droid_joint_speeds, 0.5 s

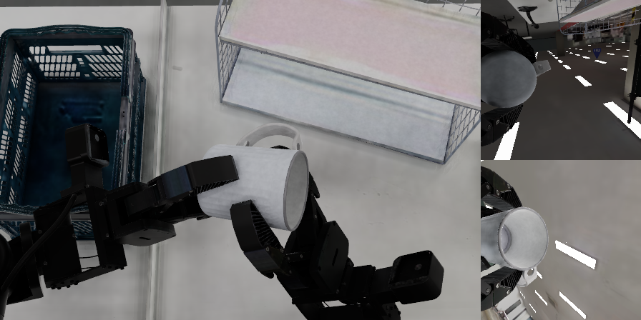R joints 1 -19 46 -85 -66 -50 49, 377 -25 347, 54 51 67, 84 -36 -40, 82. L joints -7 14 -4 -88 90 72 -34, 383 -16 333, 21 -91 35, -16 33 93, 82. Camera 149 -2 932, 39 -1 -92, -3 -100 0

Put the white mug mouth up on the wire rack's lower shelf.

[0.00, 0.00, -0.01, 0.00, 0.01, 0.00, 0.00, 0.60, 0.02, 0.21, -0.12, 0.02, 0.05, -0.11, -0.17, 0.00]
